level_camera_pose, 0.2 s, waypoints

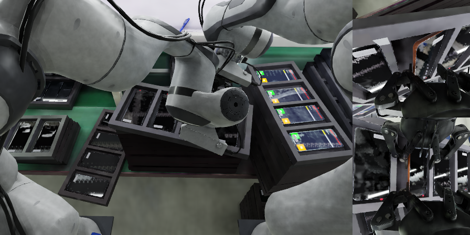R 89 599 553, -40 88 -25, -91 -35 21, 67. L 72 629 500, -15 81 56, -91 -34 25, 64. Camera 991, 0 79 62, 100 0 0
R522650388460588475409465521067 L518657375485581556409466525064

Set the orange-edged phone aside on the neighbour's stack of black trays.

R520649389460588475409465523066
